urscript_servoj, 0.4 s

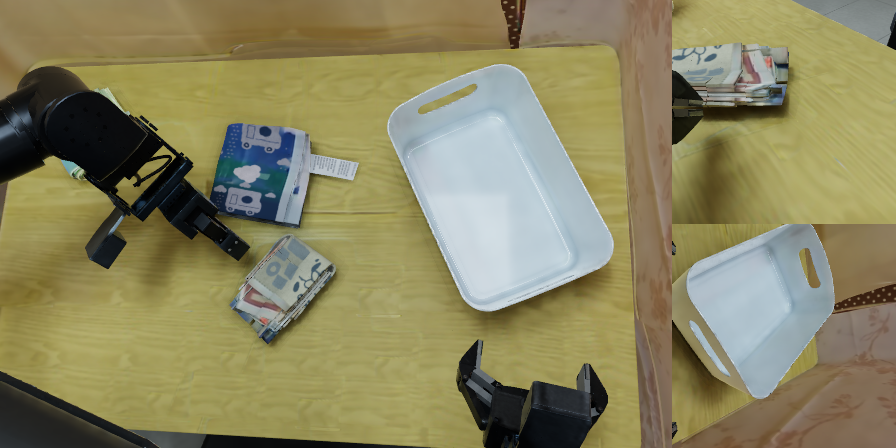R joints 56 -9 -3 -143 -5 30 4, 261 -226 170, 81 13 -57, 15 -99 -1, 107. L joints -21 51 -48 -91 -99 -69 11, 257 184 61, -22 -60 -77, 27 72 -64, 2. Camera 202 -126 871, 16 22 -96, 37 -92 -15
servoj([0.9834, -0.1504, -0.0539, -2.4991, -0.0916, 0.5285, 0.0695]) # right
rq_move(0) # right
servoj([-0.3636, 0.8879, -0.8374, -1.5814, -1.7339, -1.2018, 0.1994]) # left
rq_move(250) # left

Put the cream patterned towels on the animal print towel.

servoj([-0.3874, 0.8506, -0.8985, -1.4850, -1.8507, -1.1528, 0.3890]) # left
